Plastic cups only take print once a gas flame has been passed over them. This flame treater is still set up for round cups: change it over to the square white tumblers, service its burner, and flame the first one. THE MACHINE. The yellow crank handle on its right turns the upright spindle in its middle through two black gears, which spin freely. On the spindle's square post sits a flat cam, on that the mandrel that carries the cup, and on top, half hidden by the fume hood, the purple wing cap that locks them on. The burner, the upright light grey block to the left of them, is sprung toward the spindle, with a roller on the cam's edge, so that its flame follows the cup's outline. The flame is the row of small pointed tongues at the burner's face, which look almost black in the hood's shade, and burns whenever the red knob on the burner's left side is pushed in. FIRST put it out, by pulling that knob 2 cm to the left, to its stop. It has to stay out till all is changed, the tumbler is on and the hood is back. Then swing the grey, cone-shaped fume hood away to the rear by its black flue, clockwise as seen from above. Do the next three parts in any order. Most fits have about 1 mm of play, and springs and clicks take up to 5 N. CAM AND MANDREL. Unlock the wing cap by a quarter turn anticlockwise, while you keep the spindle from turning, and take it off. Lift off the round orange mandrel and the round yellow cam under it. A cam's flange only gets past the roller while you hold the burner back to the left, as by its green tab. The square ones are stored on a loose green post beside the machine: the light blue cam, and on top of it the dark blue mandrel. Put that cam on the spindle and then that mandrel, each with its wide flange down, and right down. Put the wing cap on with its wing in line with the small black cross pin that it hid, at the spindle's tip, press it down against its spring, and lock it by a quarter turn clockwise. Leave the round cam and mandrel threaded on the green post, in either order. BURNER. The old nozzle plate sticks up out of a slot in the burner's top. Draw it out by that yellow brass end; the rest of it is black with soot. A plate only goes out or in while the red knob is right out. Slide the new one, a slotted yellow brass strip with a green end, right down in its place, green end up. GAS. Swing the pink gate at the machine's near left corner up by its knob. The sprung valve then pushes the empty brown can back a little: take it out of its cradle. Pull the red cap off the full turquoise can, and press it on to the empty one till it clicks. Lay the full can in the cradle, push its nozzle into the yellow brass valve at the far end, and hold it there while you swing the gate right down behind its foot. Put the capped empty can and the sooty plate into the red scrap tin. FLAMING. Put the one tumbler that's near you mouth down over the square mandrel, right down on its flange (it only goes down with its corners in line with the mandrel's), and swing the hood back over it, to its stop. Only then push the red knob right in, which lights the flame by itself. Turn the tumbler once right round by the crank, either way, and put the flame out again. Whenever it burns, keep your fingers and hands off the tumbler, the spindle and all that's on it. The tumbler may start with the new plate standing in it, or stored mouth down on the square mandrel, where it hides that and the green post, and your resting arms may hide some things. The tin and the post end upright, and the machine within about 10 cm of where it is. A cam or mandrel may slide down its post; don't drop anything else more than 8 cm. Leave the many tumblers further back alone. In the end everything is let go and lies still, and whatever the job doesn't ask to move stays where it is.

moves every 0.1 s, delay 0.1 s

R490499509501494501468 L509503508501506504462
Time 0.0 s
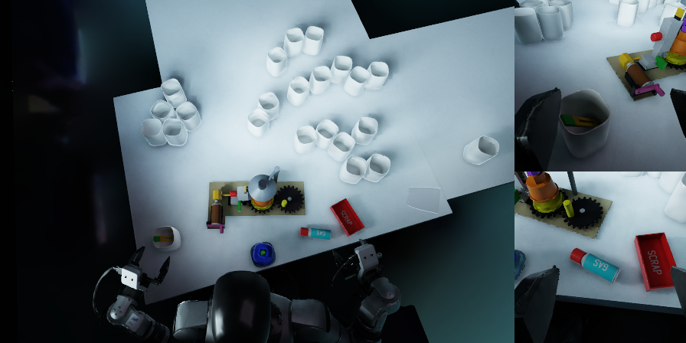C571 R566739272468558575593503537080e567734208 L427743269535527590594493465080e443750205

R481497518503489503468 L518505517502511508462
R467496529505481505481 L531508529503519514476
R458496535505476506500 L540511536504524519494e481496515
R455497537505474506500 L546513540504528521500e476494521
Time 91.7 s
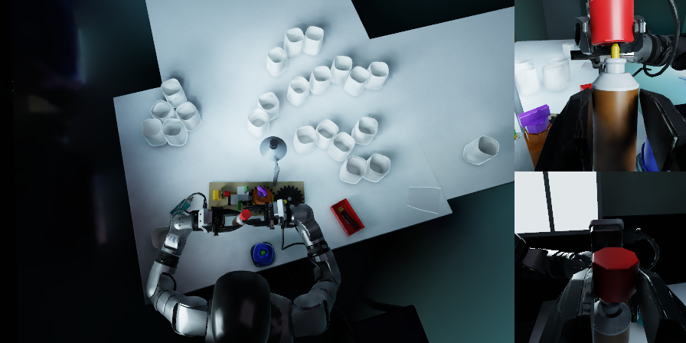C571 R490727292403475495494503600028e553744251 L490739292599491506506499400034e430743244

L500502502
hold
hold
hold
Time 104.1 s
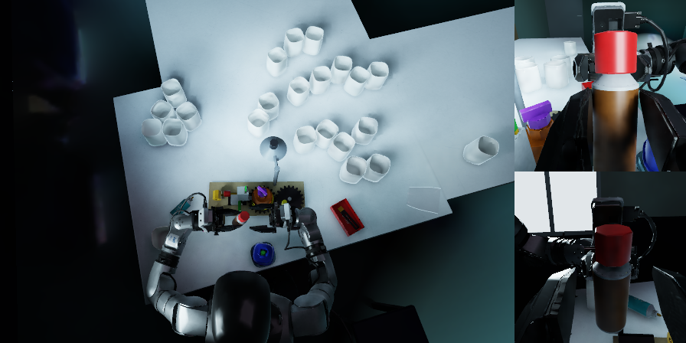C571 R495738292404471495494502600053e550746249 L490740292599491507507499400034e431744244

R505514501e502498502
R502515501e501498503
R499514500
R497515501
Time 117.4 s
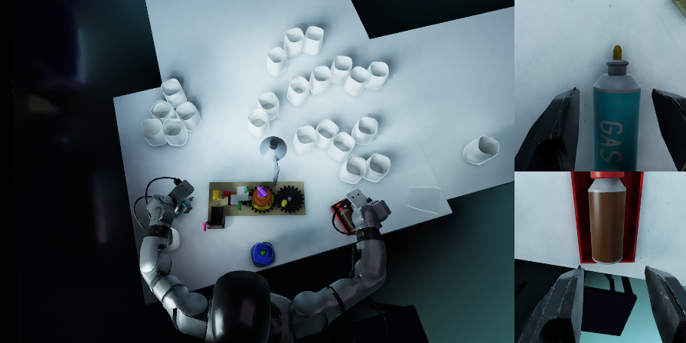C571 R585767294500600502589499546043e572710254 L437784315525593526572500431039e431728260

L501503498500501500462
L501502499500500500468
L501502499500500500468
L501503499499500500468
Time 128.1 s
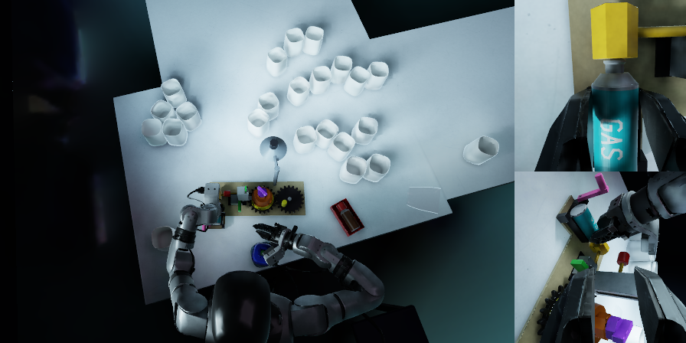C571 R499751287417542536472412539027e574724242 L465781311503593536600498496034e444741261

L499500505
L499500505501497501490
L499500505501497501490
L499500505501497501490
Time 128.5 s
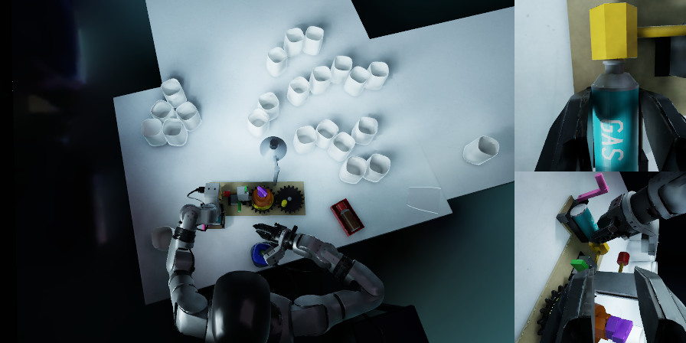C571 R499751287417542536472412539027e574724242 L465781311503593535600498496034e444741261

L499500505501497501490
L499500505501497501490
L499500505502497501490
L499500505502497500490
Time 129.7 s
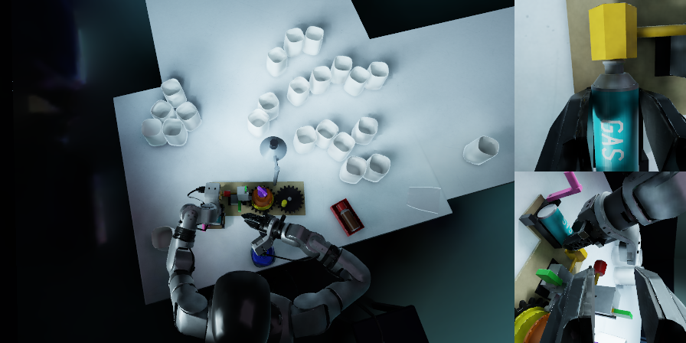C571 R487748293415537537474409533027e566731251 L465781311503594535600499495034e444741261

R464508479504501499500 L499500505502496500490
R471510484504501499500 L499500505502497500490
R475510488504501499500 L499500505501497500490
R477514491503501499500e479519498 L499500505501496500490
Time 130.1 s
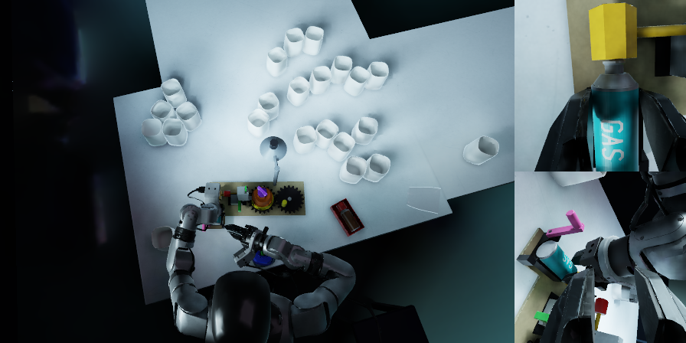C571 R475750286415535538475408530027e558739252 L465781311503593535600499495034e444741261

R475517492e477519498 L499500505501496500490
R477527500503500499500 L499500505502496500490
R478534506503500498500 L499500505502496500490
R480535509503499499500 L499499505502496500490
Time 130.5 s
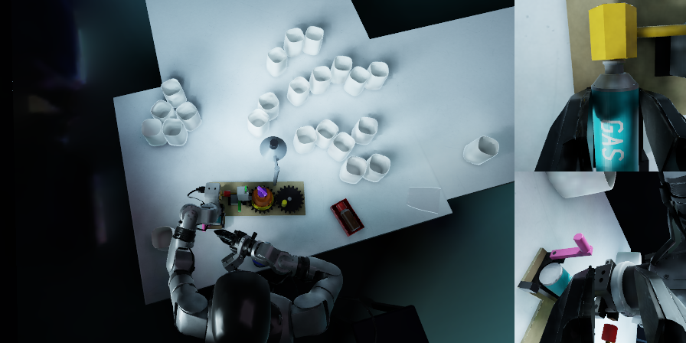C571 R468757285415534539476407529027e552744252 L465781311503594535600499495034e444741261

R482531510503499499500 L499500505501496500490
R490519506 L500500505501496500490
R495508502 L500500505501497500490
R498499499 L499500505501496500490
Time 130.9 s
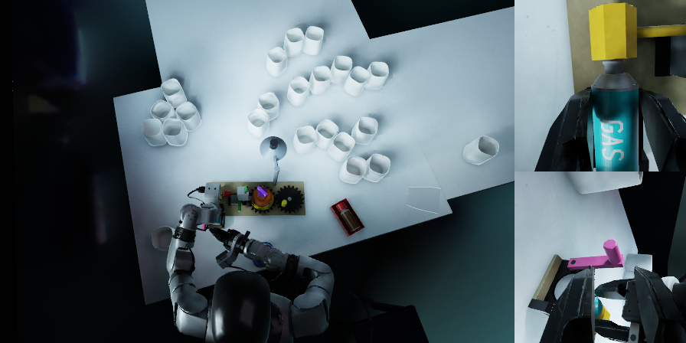C571 R463767287415535540475407528027e546746252 L465781311503594535600499495034e444741261

R497498499 L499500505502496500490
R497497499 L499500505502496500490
R497497499 L499499505502496500490
R498497499 L499500505501496500490
R498498499 L499500505501497500490
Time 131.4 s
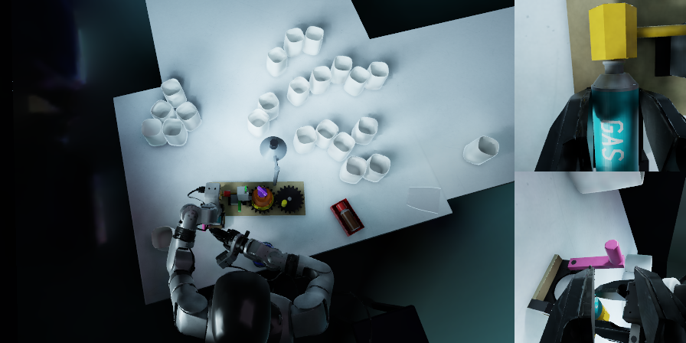C571 R463767287415535540475407527027e546746253 L465781311503594535600499495034e444741261

R499498499 L500500505501497500490
L499500505502496500490
L499500505502496500490
L499499505502496500490
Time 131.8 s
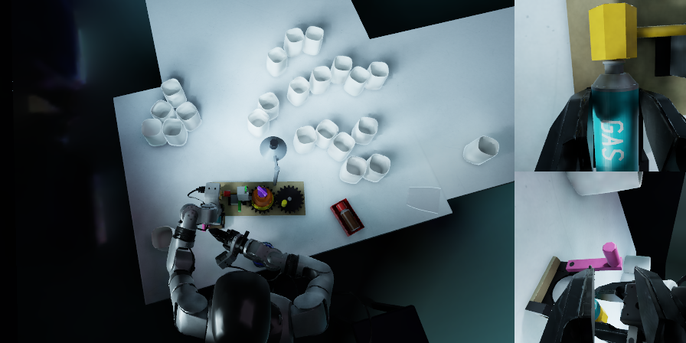C571 R462766287415534539475407526027e546746253 L465781311503594535600499495034e444741261

L499500505501496500490
R495503503 L499500505501496500490
R490505506 L500500505501497500490
R488508508 L499500505502496500490
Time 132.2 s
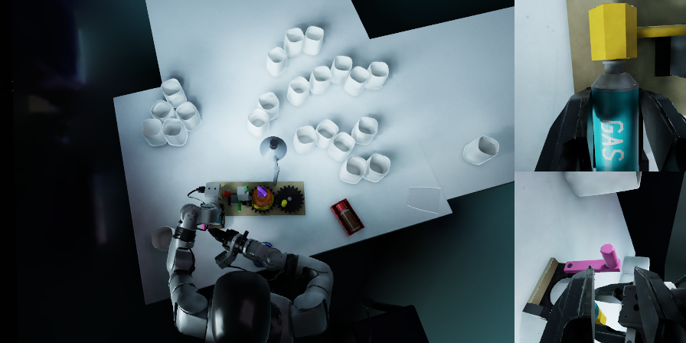C571 R460766288414533540475406525027e544746253 L465781311503594535600499495034e444741261

R488509508 L499500505502496500490
R491509507 L499499505502496500490
R491508506 L499500505501496500490
R490508506 L499500505501496500490
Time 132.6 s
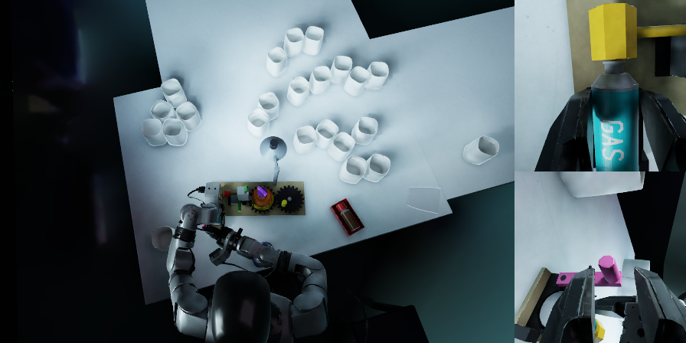C571 R456768290415534540475406525027e539746255 L465781311503594535600499495034e444741261

R488508506 L500500505501497500490
R493507505499501499483 L499500505502496500490
R497504502499500500483 L499500505502496500490
R500502501499500500491 L499499505502496500490
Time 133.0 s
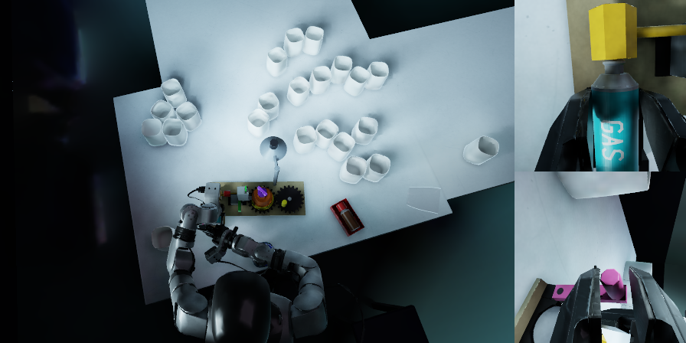C571 R453770291415534540474407525016e536746256 L465781311503594535600499495034e444741261

R500501501499500500494 L499500505501496500490
R500501501499501500494 L499500505501496500490
R500501501499501500494 L500500505501497500490
R506501501498500497504 L499500505502497500490
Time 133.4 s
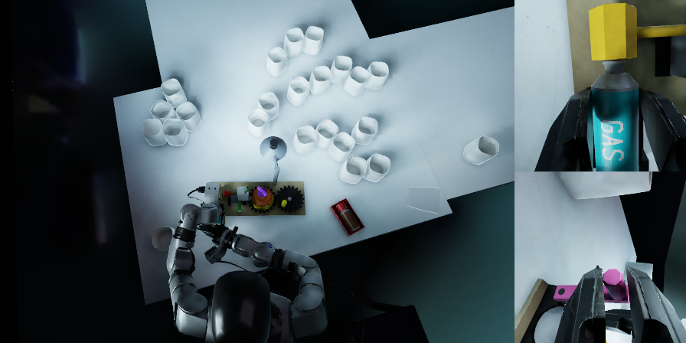C571 R453770291415534539474407525016e537746256 L465781311503594535600499495034e444741261

R512502500497500493500 L499500505502496500490
R516502498497499490500 L499499505502496500490
R517503500497500490500 L499499505501496500490
R517506500497500490490 L499500505501496500490
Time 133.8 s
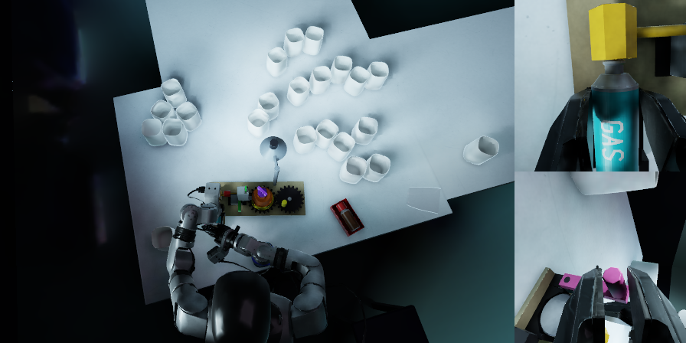C571 R457770291417542537466409526017e539745257 L465781311503594535600499495034e444741261

R517509500497500490504 L500500504501497500490
R519510500497500489500 L500500505502497500490
R518511500496500489500 L499500505502496500490
R517515500496500489514 L499500505502496500490
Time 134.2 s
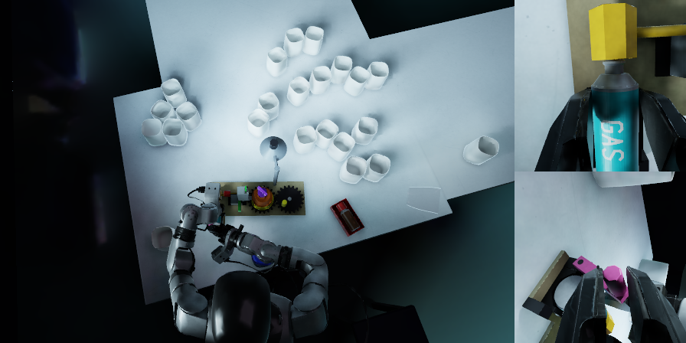C571 R461771291421549535458413527016e542743259 L465781311502594535600499495034e444741261

R517519500496500488500 L499500505501496500490
R516519500496500487495 L499500505501496500490
R512515500497500489487 L499500505501496500490
R509516500497500490492 L499499505502496500490
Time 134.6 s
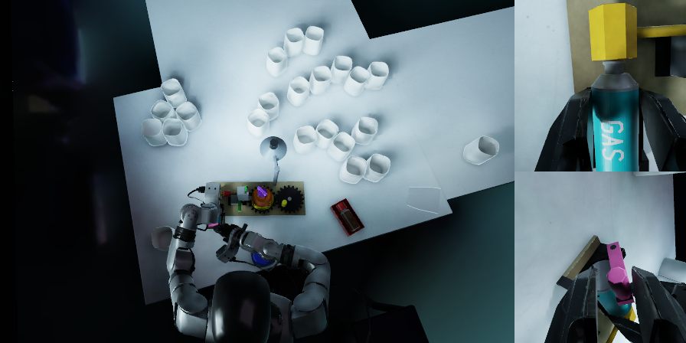C571 R466776291429562533446422530017e543742260 L465781311502594535600499495034e444741261

R508518500497499490500 L499500505502496500490
R509522500497499489500 L500499505502497500490
R507516500497500492500 L499500505501497500490
R505515500498500495500 L499500505501496500490
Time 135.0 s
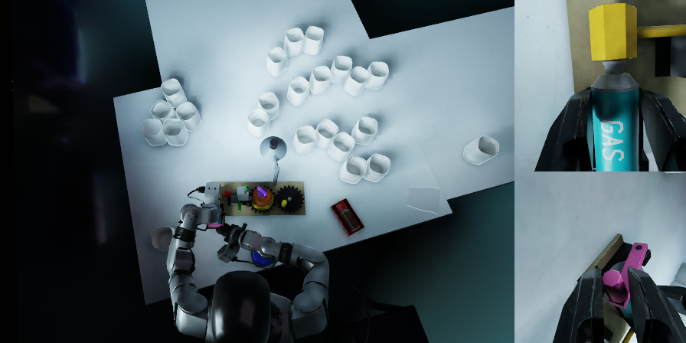C571 R467781291434568531439427531017e542741261 L465781311502594535600499495034e444741261

R504514501499500497500 L499500505501496500490
R504511501 L499499505502496500490
R504508501 L499500505502497500490
R505504500499501497509 L500500505502497500490
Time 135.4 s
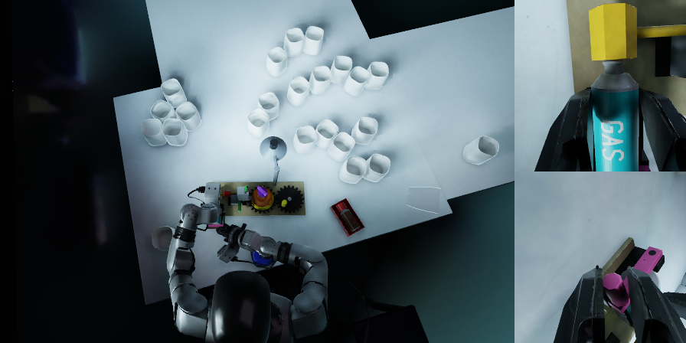C571 R467783291434569530438428531017e541741261 L465781311502594535600499495034e444741261

R505501500499501497510 L499500505501496500490
R505497500500501498506 L499499505501496500490
R503493501 L499500504501496500490
R504483490 L499500505502496500490
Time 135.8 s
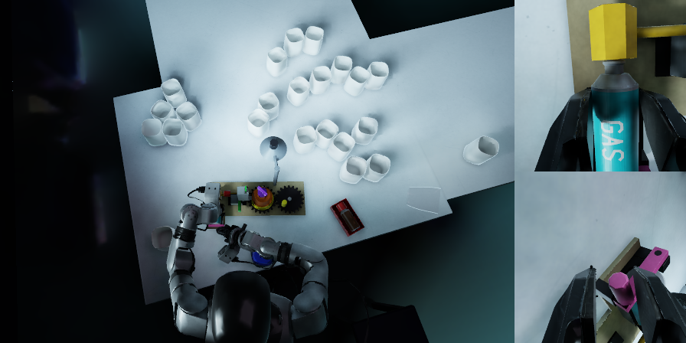C571 R468783290436571529436430532026e542741260 L465781311502594535600499495034e444741261

R506474478 L500499505502497499490
R504478482 L500500505502497500490
R502487493 L499500505501496500490
R502497500 L499500505501496500490
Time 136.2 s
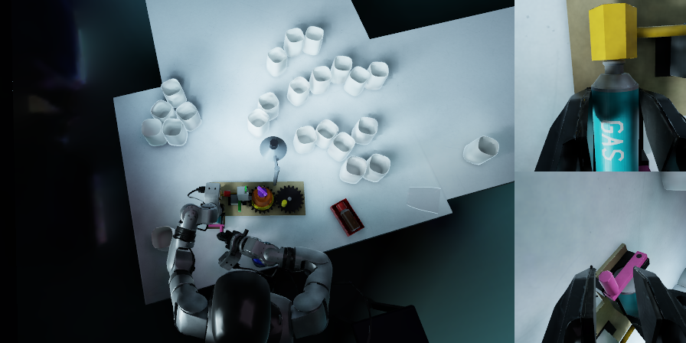C571 R469777284436571529436430532026e544742259 L465781311502594535600499495034e444741261

R502500501 L499500505501497500490
R502500502 L499499505502497500490
R502500502 L499500505502496500490
R502500502 L499499505502496500490
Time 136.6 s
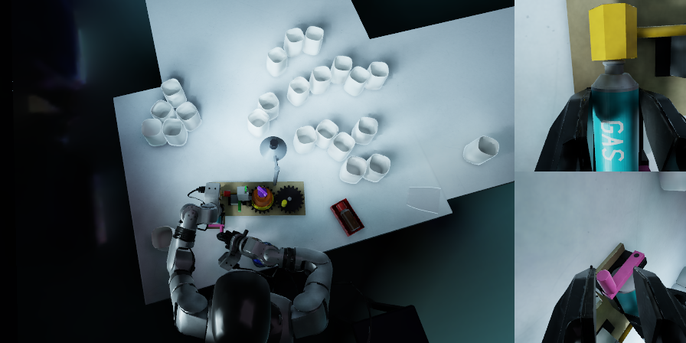C571 R469777284436571529436430532026e544742259 L465781311502594535600499495034e444741261

L499500505502496500490
L499500505501497500490
L499499505501497500490
L499500504501497500490
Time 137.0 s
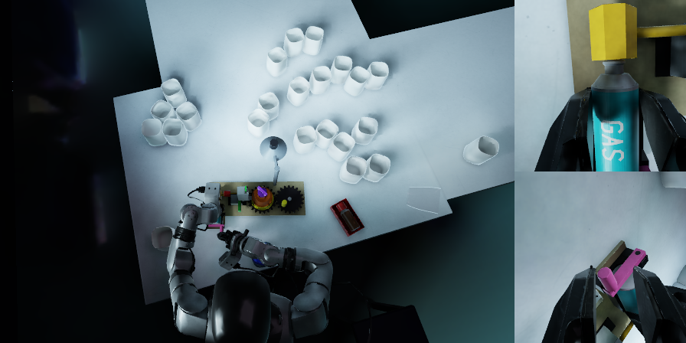C571 R470777285436571530436430532026e545742259 L465781311502594535600499495034e444741261

L499500505502496500490
L499499505502496500490
R501491500 L499499505502496500490
R502482499 L499500504501496500490
R503475500498501501500 L500500505501497500490
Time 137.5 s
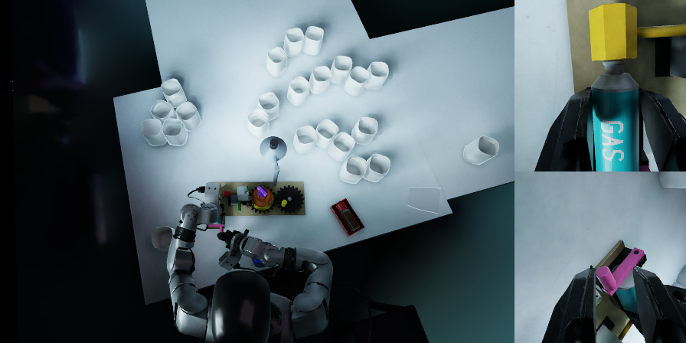C571 R470775284436571529436430532026e545741260 L465781311502594535600499495034e444741261

R504472502495502502500 L500500505501497499490
R506475504490504504500 L500500504501497500490
R508480506486505505500 L499499505502496500490
R510484507483506507500 L499500505502496500490
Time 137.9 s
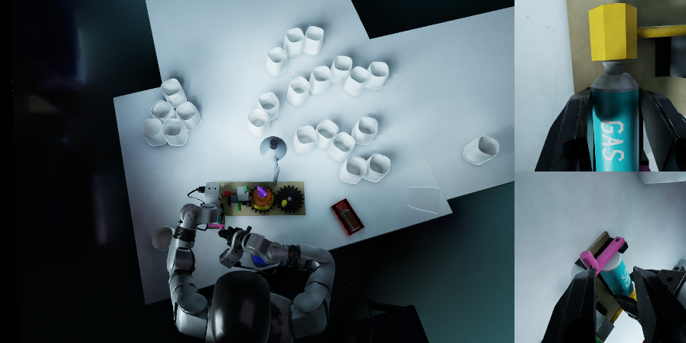C571 R473766286436572525440432542026e547739261 L465781311502594535600499495034e444741261

R511486509481507507500 L500499505502497500490
R513488511477508509500 L499499505502497500490
R515489512472510510500 L499500504501497500490
R517488513469512512500 L500500505501496500490
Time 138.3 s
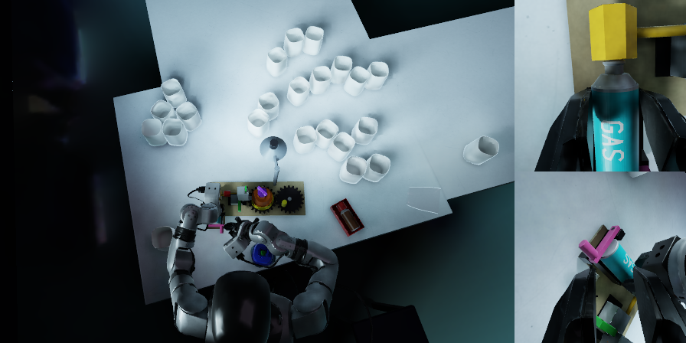C571 R477762289432572513450441564026e549738261 L465781311502594535600499495034e444741261

R518487514468513513500 L499499505502496500490
R520487516468515513500 L499500504502496500490
R520486517469517512500 L500499505502497500490
R523485519470521510500 L499500501500498501490
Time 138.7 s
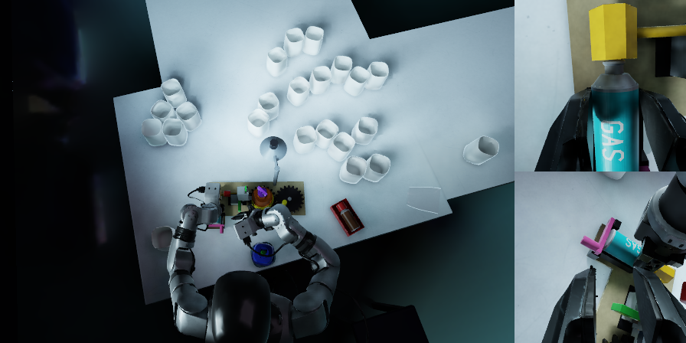C571 R483759293425566501467462586026e551737261 L465781311502593536600499496034e444741261

R524485519471523509500 L499501496499499502490
R526484521475527506500 L500500497499499501514
R526484522479530503500 L500500498500500501514
R525484522485531499500 L500500499500500500511
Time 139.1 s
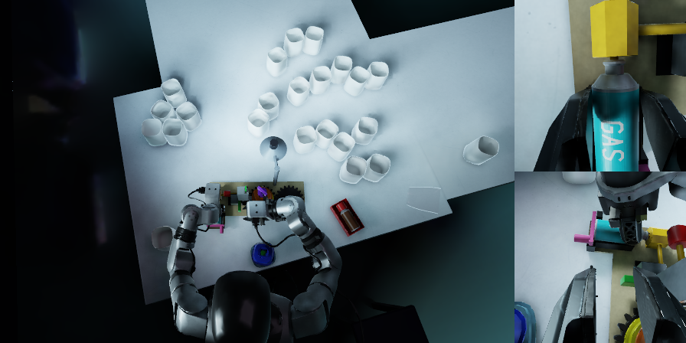C571 R492755301421561505502495600026e552735262 L465781311500594535600501497044e444741261

R524484521489531496500
R524485520492531492500 L501495500503505499500
R524487519493532490500 L500491501507510499500
R523489517494531489500 L501487500510514499500
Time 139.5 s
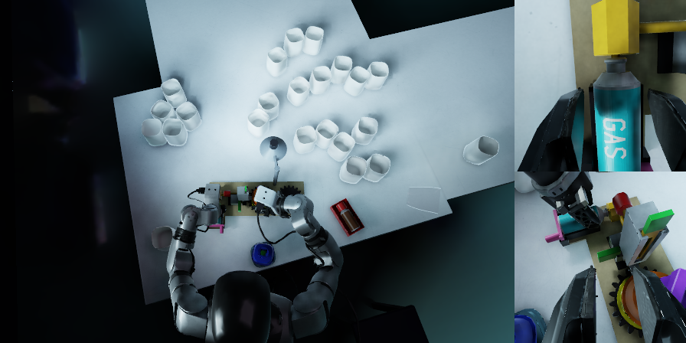C571 R500750309432569526539503592026e552732264 L465780311503593538600500492046e443741260

R523491516495530489500 L502486500511515499500
R523492516496528489500 L501484499510515498500
R519494510494524491500 L501484498509516497500
R507496500493514497500 L500484496508516496500e474486491
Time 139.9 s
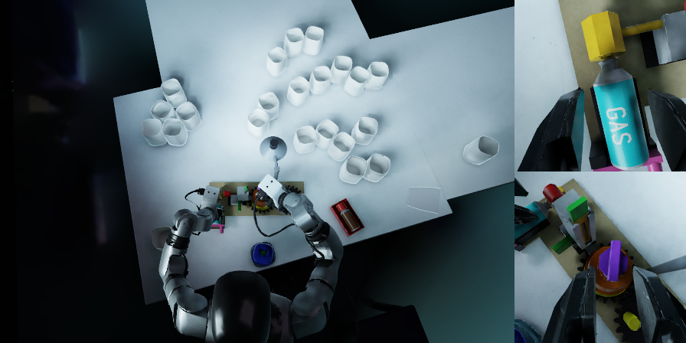C571 R509747316457578546568495573026e552725269 L465775310513587547597500474046e437739257

R500498496495505500500 L498483495508516496500e472482489
R499500497e506489500 L495481493509516494500
Re508488499 L491479491511516492500
R497498500 L475475492513511493500
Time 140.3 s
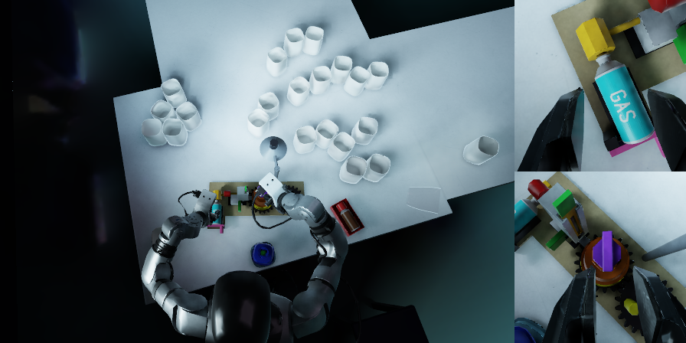C571 R510747315460580545572497570026e553720270 L461770306527582550590498456046e427733250

R496498500 L467471494514508493500
R499498501 L463468496514505493500
R500498501e507488499 L463466498515505492500
Re508486498 L456463498517504492500
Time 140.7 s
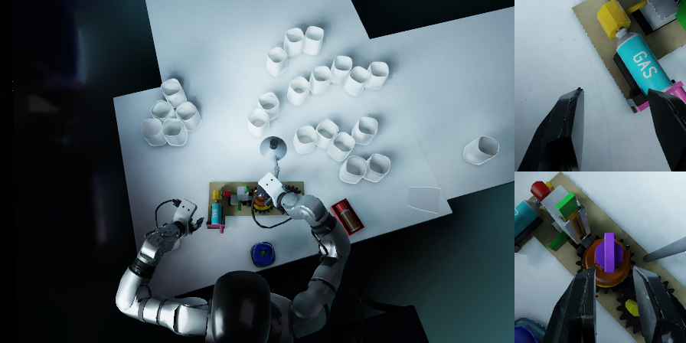C571 R509746315459580544571498570026e555718270 L448764300536575555586495450046e417724234

L448458499519504492500
R499502499 L441453500521504493500
L439451500522504494500
R502499501e506489498 L446460498518503496500
